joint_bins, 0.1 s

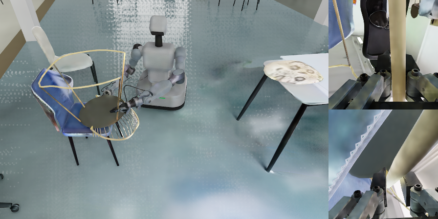R joints -85 68 54 86 -97 -1 52, 447 -459 467, 88 9 46, -41 61 68, 17. L joints -21 -86 65 -46 82 5 -8, 796 -235 618, 64 -77 -4, 75 63 -17, 9. Camera 2007 307 1707, -76 -9 -64, -13 99 2

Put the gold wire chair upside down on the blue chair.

131 129 127 121 126 124 133 0 130 125 129 133 129 130 125 0
